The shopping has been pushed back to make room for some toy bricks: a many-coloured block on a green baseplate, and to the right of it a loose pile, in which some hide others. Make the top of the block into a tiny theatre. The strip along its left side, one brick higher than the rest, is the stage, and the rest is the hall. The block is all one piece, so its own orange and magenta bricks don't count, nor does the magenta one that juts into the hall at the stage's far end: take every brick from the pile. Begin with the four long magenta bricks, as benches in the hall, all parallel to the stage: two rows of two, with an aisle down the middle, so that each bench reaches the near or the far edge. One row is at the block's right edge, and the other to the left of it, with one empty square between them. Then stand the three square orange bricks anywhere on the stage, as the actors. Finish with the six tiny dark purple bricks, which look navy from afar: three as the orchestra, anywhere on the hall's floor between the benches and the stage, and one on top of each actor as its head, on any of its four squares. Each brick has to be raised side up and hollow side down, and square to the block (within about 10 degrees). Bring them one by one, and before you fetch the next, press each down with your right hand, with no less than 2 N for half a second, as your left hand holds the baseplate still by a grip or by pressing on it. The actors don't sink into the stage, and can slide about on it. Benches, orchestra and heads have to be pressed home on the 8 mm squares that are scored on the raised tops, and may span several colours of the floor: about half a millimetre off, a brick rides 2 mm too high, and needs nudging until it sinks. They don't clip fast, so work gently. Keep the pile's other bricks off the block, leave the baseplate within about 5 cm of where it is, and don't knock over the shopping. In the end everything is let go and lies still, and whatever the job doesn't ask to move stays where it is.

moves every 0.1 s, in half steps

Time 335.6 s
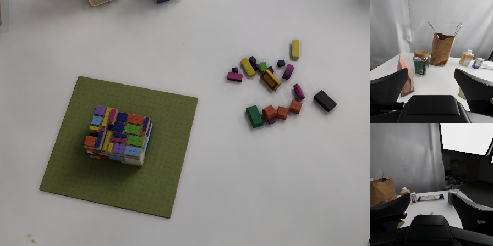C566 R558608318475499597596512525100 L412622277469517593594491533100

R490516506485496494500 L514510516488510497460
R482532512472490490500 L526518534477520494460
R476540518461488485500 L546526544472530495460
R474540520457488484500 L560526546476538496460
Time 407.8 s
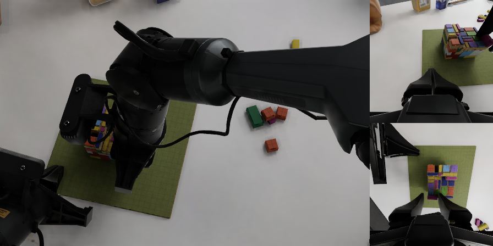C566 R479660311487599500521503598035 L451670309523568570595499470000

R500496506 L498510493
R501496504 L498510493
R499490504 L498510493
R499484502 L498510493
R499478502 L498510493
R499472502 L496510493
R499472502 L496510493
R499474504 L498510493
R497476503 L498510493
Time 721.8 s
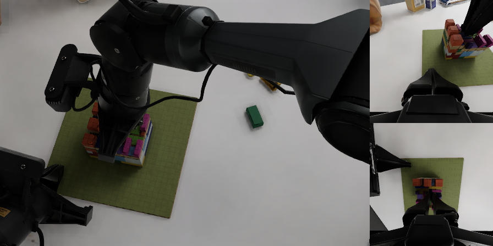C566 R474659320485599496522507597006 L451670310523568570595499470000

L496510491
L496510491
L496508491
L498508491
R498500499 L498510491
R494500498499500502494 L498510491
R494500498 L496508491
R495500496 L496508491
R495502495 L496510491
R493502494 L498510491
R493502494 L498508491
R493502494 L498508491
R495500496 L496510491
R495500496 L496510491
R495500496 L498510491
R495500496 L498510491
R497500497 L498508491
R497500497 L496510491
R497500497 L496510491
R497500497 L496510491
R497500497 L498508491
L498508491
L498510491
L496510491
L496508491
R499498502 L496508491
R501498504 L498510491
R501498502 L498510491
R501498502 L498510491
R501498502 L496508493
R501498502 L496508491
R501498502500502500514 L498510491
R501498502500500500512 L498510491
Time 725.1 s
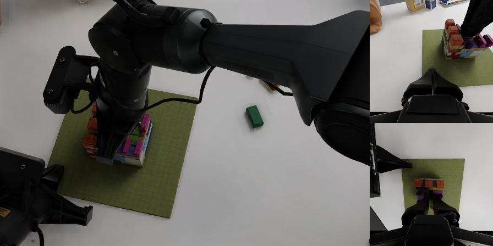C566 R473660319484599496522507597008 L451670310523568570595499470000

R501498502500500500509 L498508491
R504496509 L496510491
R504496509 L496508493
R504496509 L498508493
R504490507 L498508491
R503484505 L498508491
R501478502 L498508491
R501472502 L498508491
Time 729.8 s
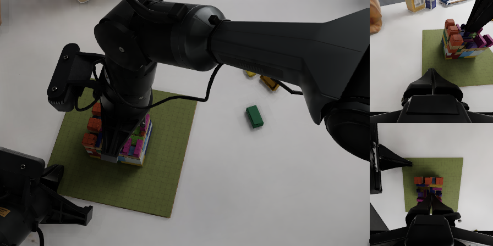C566 R474658320484599497521507598000 L451670310523568570595499470000

R498514499 L498508491
R498514499 L498508491
R498514499 L496510491
R498514499 L496508493
R498514499 L498508493
R498514499 L498508491
R498514499 L498508491
R498514499 L498508491
R500492500 L498508491
R500470500 L498508491
R500474500 L498508493
R500478500 L498508493
R500464506510506509500 L498508491
R501450513520512518500 L498508491
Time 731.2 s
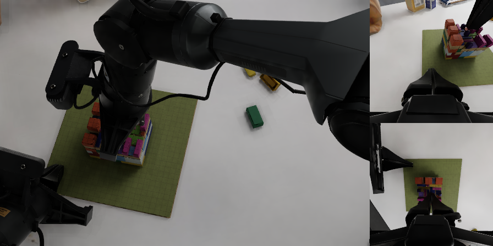C566 R474657320483599497521507598000 L451670310523568570595499470000

R504444532527520524540 L498508491
R503446551529524529540 L498508491
R507452566529526529540 L498508491
R512456578529528531527 L498508491
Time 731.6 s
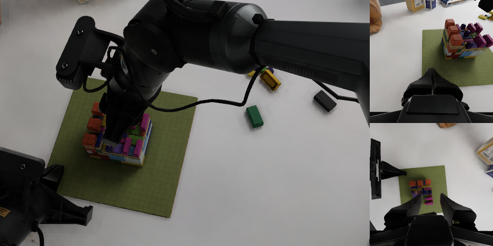C566 R475649327469594515534496594048 L451670310523568570595499470000

R513462589527528530514 L498508491
R514464593525528530505 L498508491
R510470569519520522500 L498508491
R512474570518520519500 L498508493
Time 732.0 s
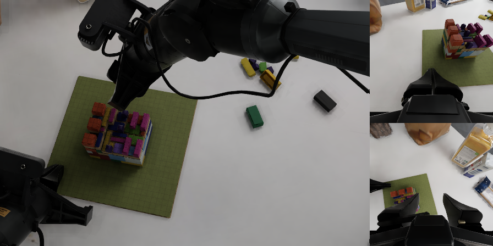C566 R477646340461587531548491587057 L451670310523568570595499470000

R512474576517520521500 L498508493
R511476572516518519500 L498508491
R512480578517520521500 L498508491
R513484582517520521500 L498508491
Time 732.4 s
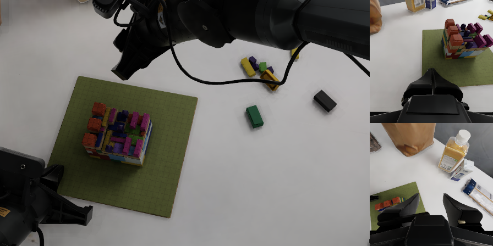C566 R479644351456579542558490581057 L451670310523568570595499470000

R514490577515518521500 L500508492
R515490581515518521500 L500508492
R516492583516518523500 L498508491
R514490578516516523500 L496508491
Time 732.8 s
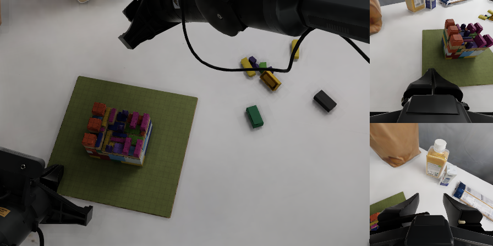C566 R482644364452571553568491573057 L451670310523568570595499470000

R512492576516514523500 L498508493
R511492567515512523500 L498508493
R508492560513510520500 L498508491
R507490552512508518500 L498508491
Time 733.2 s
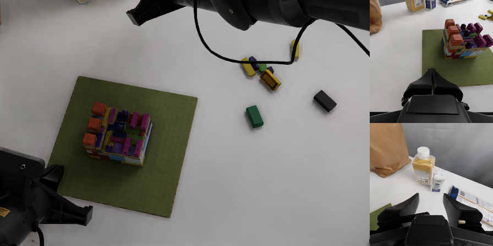C566 R484645375450562560574494567057 L451670310523568570595499470000

R501488534509504513500 L498508491
R500488529509502513500 L498508493
R499486527509502513500 L498508491
R499488527507502512500 L498508491
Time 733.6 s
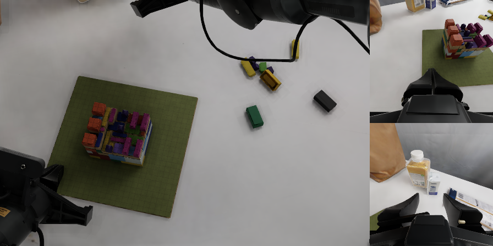C566 R485645379448557563576497565057 L451670310523568570595499470000

R499490525507502512500 L496508491
R499490525508502510500 L496508491
R497488524508502510500 L498508493
R499488525508502510500 L498508493
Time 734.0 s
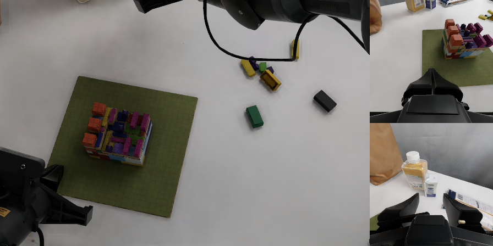C566 R485647382446554565577499564057 L451670310523568570595499470000

R499486518506500508500 L498508491
R498484514504500507500 L498508491
R495482509505500505500 L498508491
R494482507505500504500 L498508493
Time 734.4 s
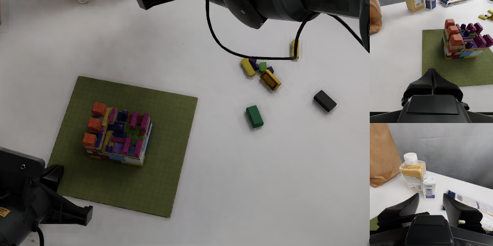C566 R486647383446553566577500564057 L451670310523568570595499470000

R494484507 L498508491
R495484505 L498508491
R495488503 L498508491
R498492501 L498508493
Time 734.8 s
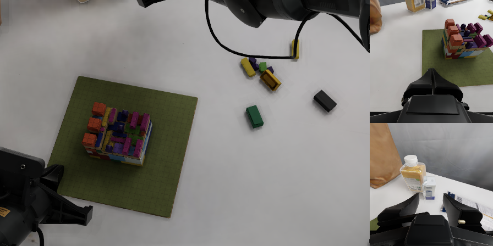C566 R485646384445551566577500564057 L451670310523568570595499470000

R498494501 L496508491
R498496499 L496508491
L498508491
L498508493
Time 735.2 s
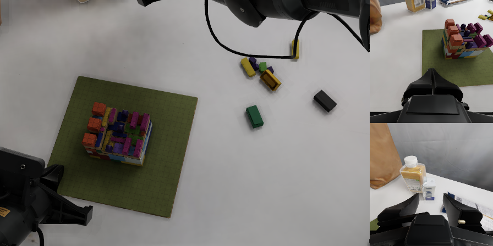C566 R485645384445551567577500564057 L451670310523568570595499470000

L498508493
L498508491
R486508506 L498508491
R471518515500498500500 L498508491
R463526523 L498508491
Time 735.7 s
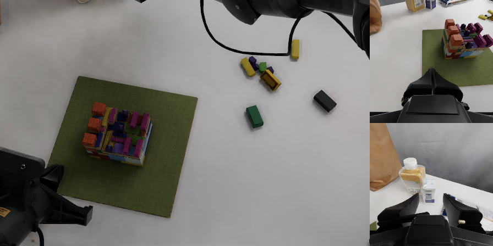C566 R483645386445549567577500564057 L451670310523568570595499470000

R462532519 L498508491
R472528511 L496508493
R481526509 L498508493
R484524512 L498508491
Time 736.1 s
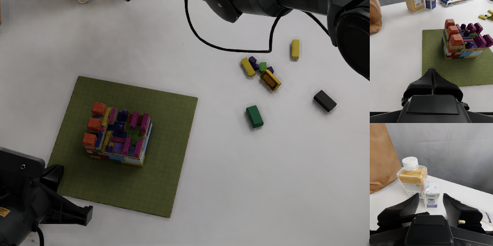C566 R478648389444549567577500564057 L451670310523568570595499470000

R492520508 L498508491
R492520506 L498508491
R492520506 L498508491
R490520508 L498508491
